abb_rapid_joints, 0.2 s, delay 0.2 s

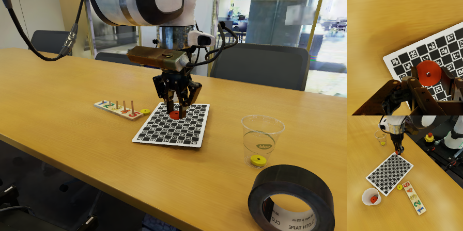R joints -12 7 -7 -133 1 143 -5, 499 -167 99, 3 -2 -100, 25 97 -1, 37. Camera -9 -370 352, 83 35 -43, 39 -92 1
MoveAbsJ [-11.6,7.3,-7.0,-133.4,0.6,143.2,-4.8], vmax, fine, tool0;
g_MoveTo 37.2;

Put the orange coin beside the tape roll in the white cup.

MoveAbsJ [-9.5,13.3,-5.1,-123.5,2.0,139.8,-1.2], vmax, fine, tool0;
g_MoveTo 0.0;
